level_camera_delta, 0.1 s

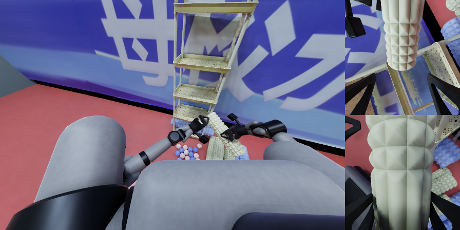R 341 536 353, -51 79 33, 77 26 58, 75. L 199 480 401, 77 23 59, -35 93 10, 89. Base. Camera 968, 0 72 70, 100 0 0

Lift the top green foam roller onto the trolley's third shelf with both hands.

R500500500500500500459 L504505502499500500499 B500500500
